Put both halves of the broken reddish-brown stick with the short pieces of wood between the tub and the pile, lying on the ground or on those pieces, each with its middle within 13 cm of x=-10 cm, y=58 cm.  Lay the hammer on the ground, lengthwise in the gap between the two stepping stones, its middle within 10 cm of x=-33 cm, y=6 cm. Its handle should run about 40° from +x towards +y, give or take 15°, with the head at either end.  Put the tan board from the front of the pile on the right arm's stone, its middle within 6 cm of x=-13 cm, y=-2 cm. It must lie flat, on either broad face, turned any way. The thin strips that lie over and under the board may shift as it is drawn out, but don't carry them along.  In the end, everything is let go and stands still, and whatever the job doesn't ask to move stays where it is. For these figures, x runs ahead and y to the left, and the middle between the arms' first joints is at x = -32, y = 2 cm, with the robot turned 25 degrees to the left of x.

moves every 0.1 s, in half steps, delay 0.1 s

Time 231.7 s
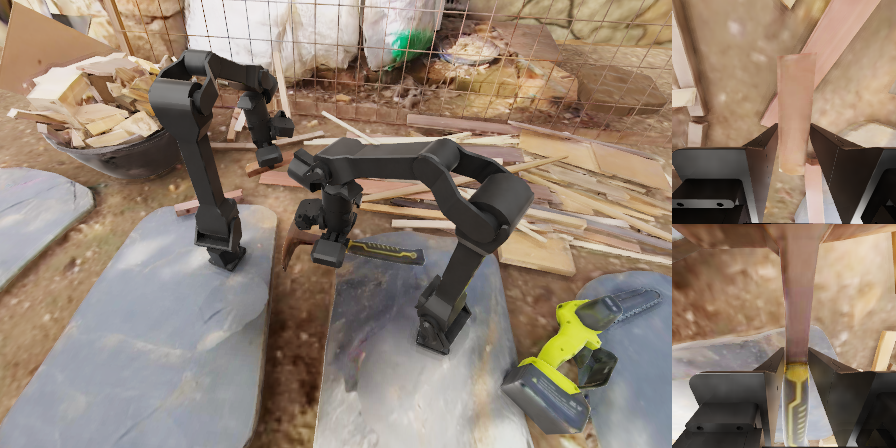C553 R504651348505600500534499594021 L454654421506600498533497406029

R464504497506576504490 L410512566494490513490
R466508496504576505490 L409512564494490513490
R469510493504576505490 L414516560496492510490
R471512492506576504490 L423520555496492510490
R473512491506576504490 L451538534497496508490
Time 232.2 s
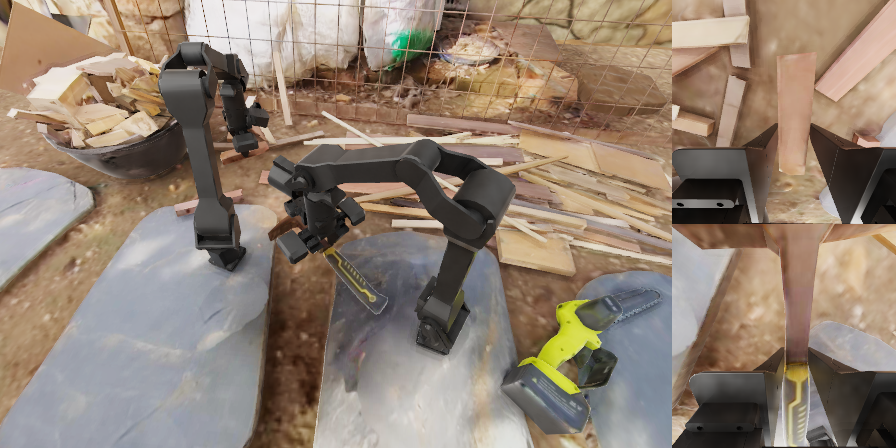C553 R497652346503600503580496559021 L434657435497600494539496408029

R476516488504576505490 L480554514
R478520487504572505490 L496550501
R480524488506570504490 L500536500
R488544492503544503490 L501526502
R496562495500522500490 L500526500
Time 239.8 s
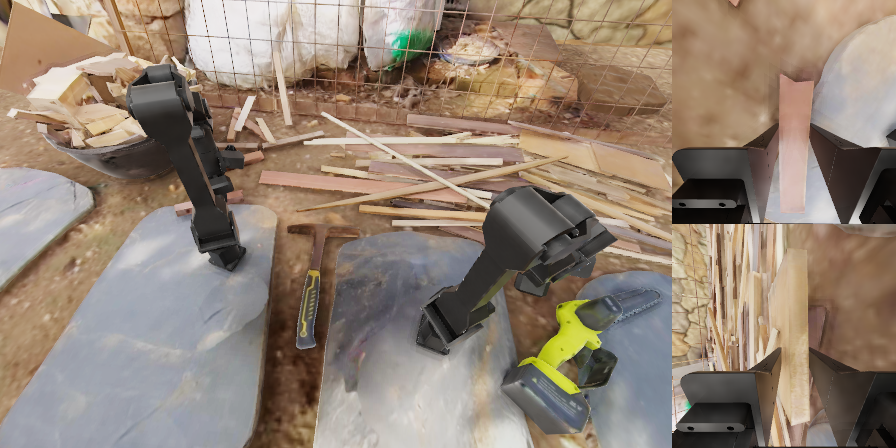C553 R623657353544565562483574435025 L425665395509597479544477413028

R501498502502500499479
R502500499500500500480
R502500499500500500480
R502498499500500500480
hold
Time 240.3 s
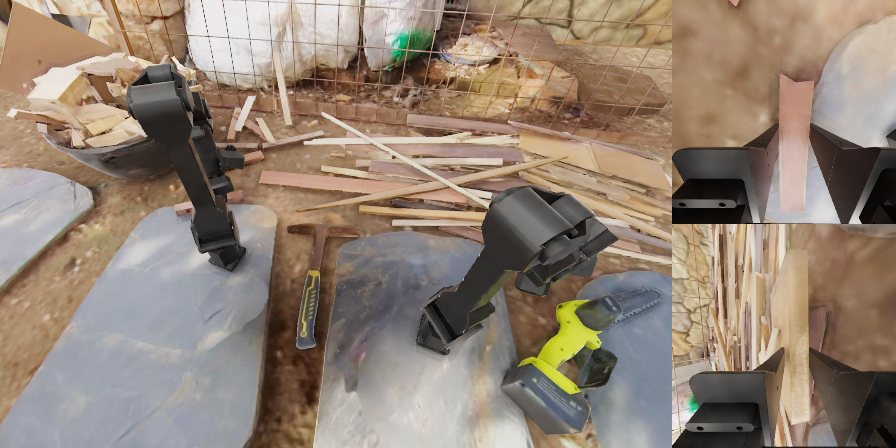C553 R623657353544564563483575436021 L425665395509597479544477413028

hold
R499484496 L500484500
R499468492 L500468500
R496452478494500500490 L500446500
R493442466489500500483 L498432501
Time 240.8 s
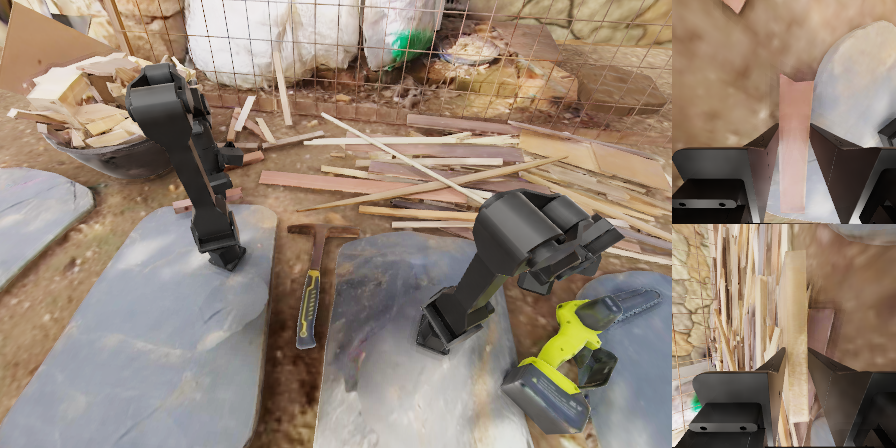C553 R622653352544565562483574435017 L425661395509597478544477413028

R480434461486496501485 L500440500
R471430460486494501485 L500456500
R470438469487494501485 L500478500
R474452478490496502490 L500492500
R486474491
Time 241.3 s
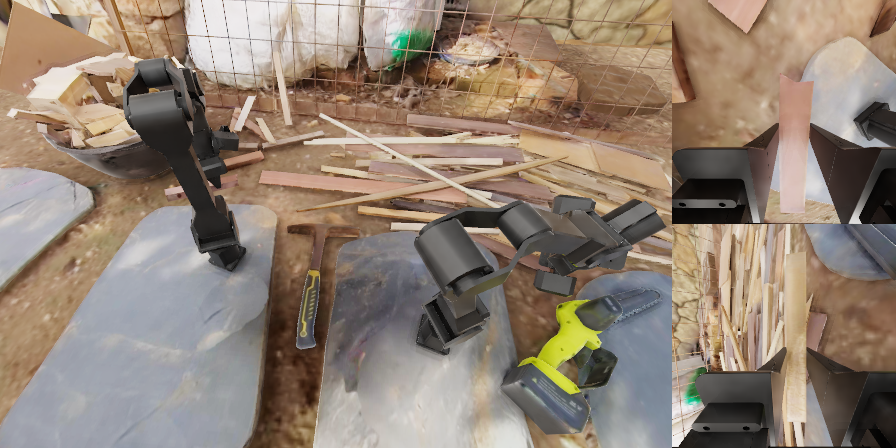C553 R617638343541572556484566427016 L425650395509597478544477414028

R497490497
hold
hold
hold
R481498512500492500490 L513502521502500499490
R465498525500486500490 L526504539504502500490
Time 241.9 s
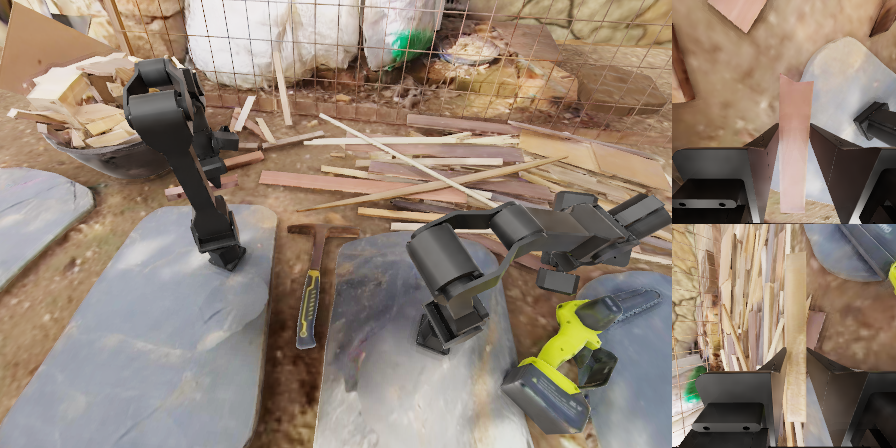C553 R616636342540573555484565426016 L425650395509597478544477414028

R432494546497474499490 L547508570509502501490
R410492560496466500490 L562512591513502501490
R389494562496460500490 L571514603515500500490
R382494556496458500490 L574514604513500501490
R375498543496456500490 L574512604513502501490
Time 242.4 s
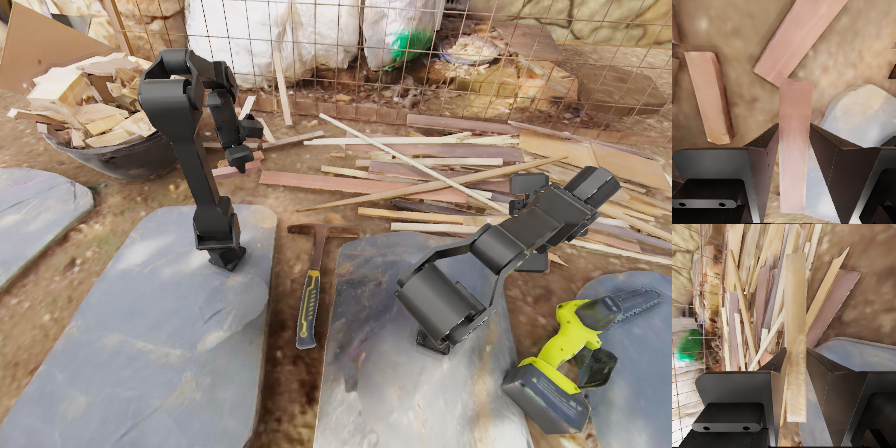C553 R596634355525575562506563422016 L438653415507599487543485411028

R371498534496456500490 L574514604513502501490
R369500516495454498490 L572514605513502501490
R369502505495452498490 L571514603513502499490
R368508488495450498490 L551532574509502501490
R370510476494450496490 L530552544504500500490
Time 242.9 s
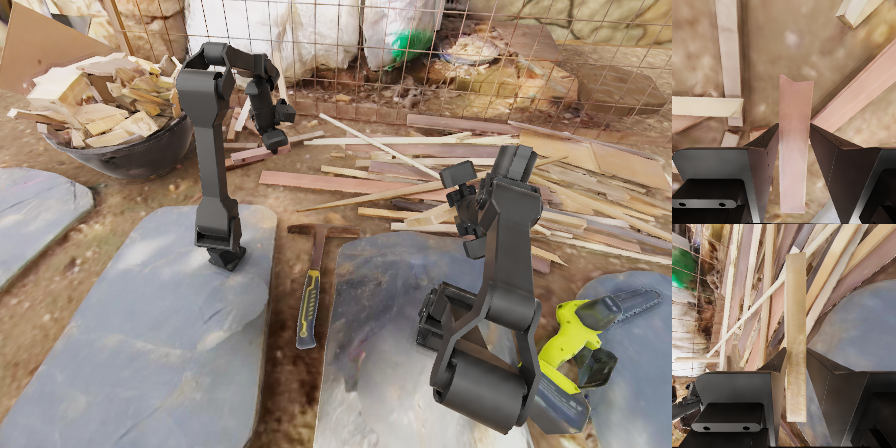C553 R567634361502577564535559427016 L455657438506600496542494409028

R381512461494452496490 L511554517
R393512452497454497490 L504544505
R415516450499460496490 L502536499
R429520453499464496490 L500532500
R461526466499478496490 L500516500500500500514
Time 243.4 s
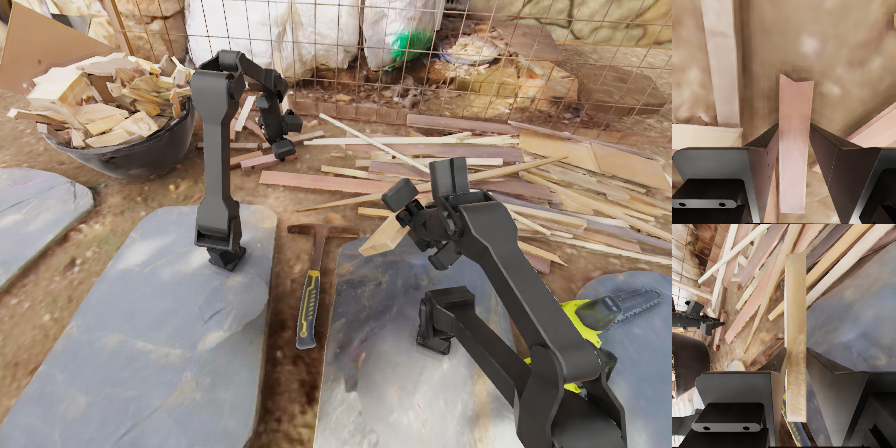C553 R538637350478580556565555448016 L458669443506600499542496409028

R483532479499488498490 L499510498500500500513
R500534489 L499508498500500500513
R504532494
R509522494501498502514
R510514494501500504507
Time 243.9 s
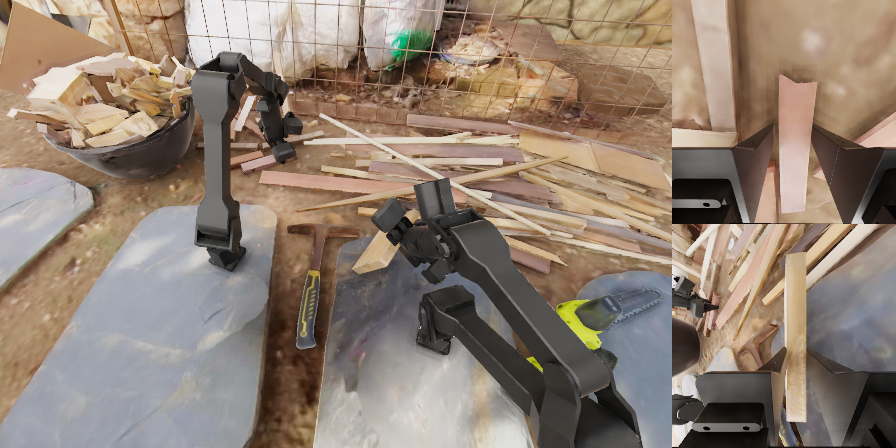C553 R535644346475580554570554453016 L459671443506600499542497409039

R512514491504500505512
R513520489
R513526490501498504522
R512530491502498506515
R508534493501500504523
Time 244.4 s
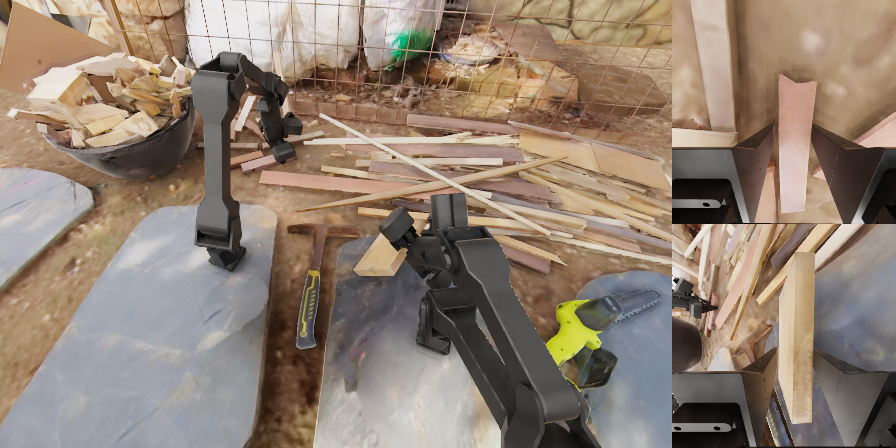C553 R538648344472578556568557454037 L459671443506600499542497409039

R504532494500500500514
R502522499500500500520
R502516499500500500510
R500508500500500500506
hold
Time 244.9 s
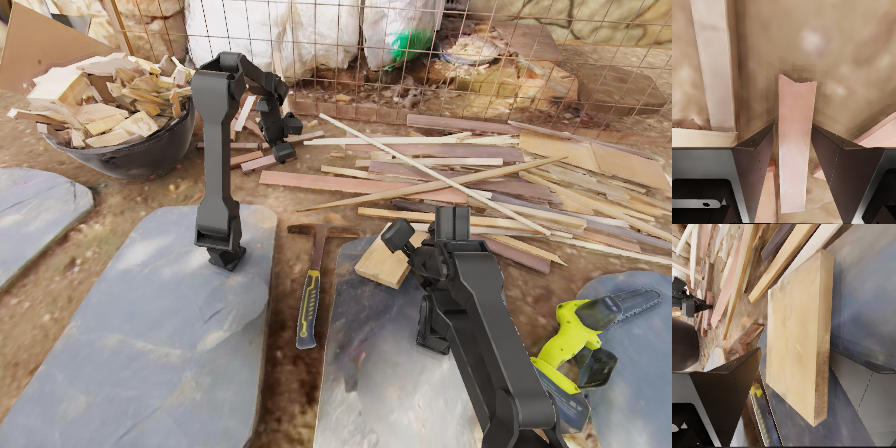C553 R539655343471577556567559454073 L458671443506600499542497409039

hold
hold
hold
R503498497500500500515 L502476499
R507496495500500500515 L500454500
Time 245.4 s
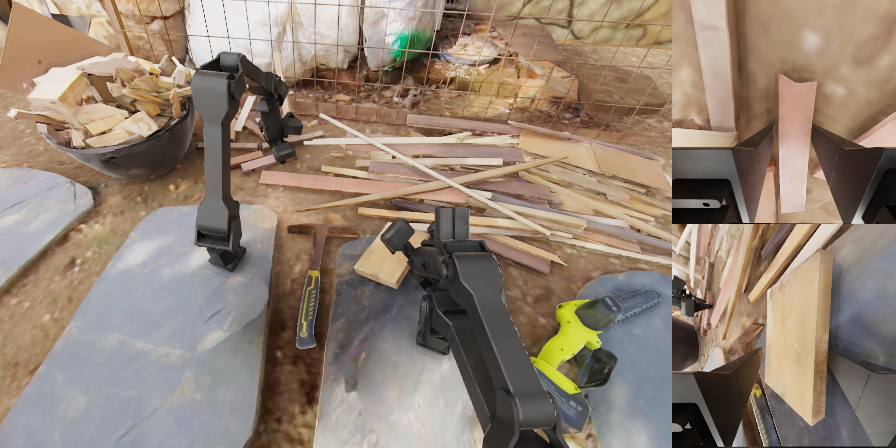C553 R539655343471577556567559454071 L458671443506600499542497409039

R510496492499498498506 L500424500500500500517
R513500490 L498406494500500500517
R510490494 L494390485500500500506
R503478497 L491386478
R482462509497500497500 L491412478
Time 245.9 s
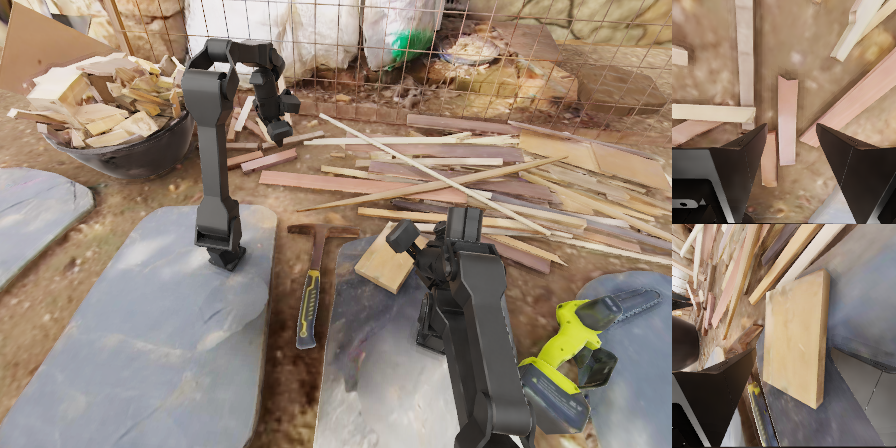C553 R541654342471577557568559456086 L458652442506600498542496409055

R465452520496500495500 L493438483
R460440529494502491500 L497472493
R460438529494502490500 L499488498
R466444522493500488500
R474454517493502488500
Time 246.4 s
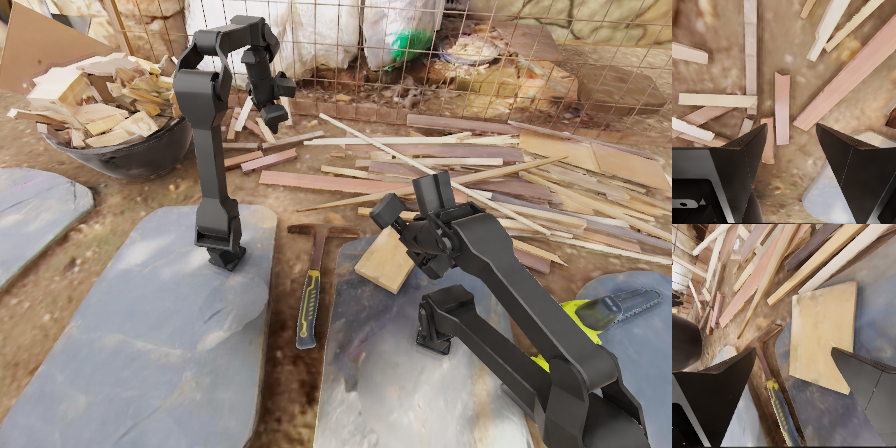C553 R533639347476581554571553453086 L457638439506600498542496409055

R485470510494500490500
R490482508495500493500
R495492504
hold
hold
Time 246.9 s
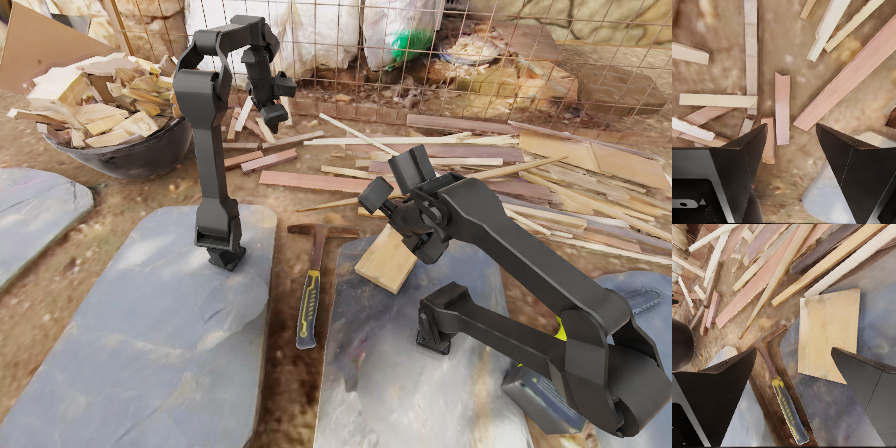C553 R530634349481585550575545451086 L457638439506600498542496409055

hold
hold
hold
hold
hold
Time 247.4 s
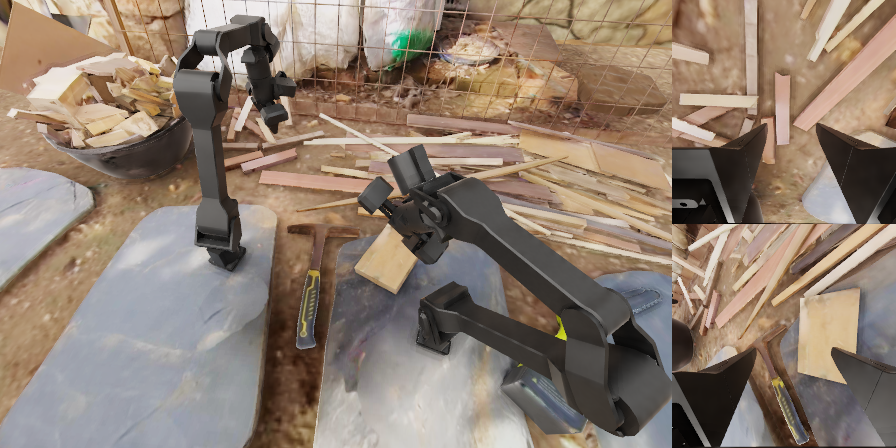C553 R530634349481585549575545451086 L457638439506600499542496409055

hold
hold
hold
hold
hold
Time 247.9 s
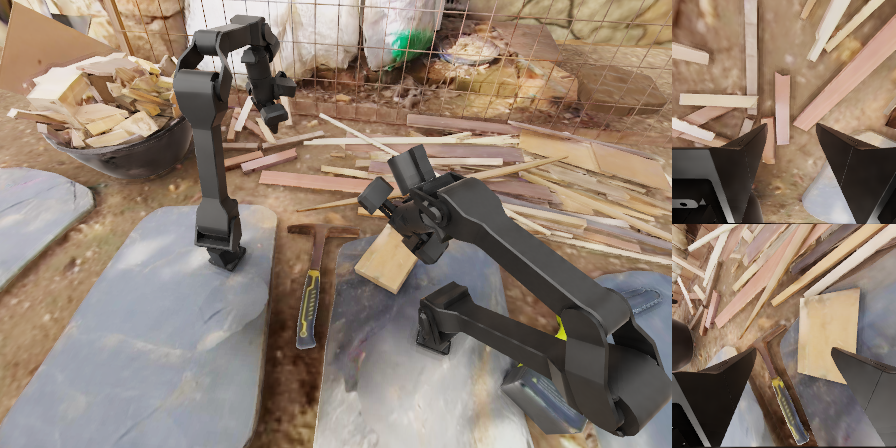C553 R530634349481585549575545451086 L457638439506600498542496409055

hold
hold
hold
hold
hold
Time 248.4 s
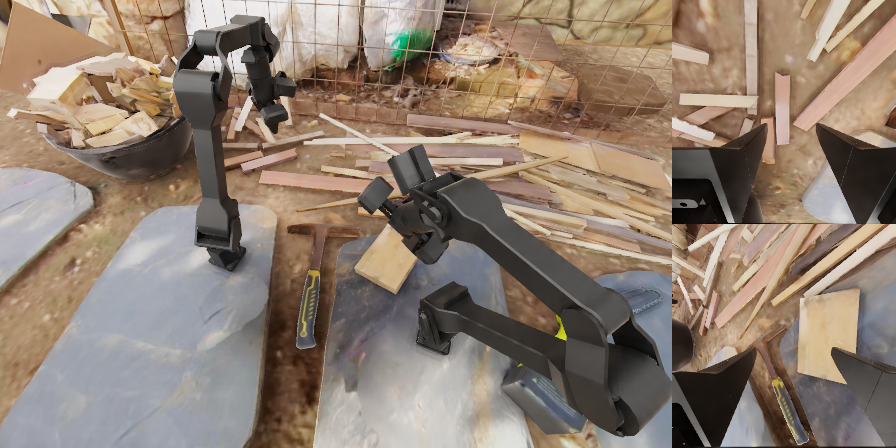C553 R530634349481585549575545451086 L457638439506600498542496409055

done
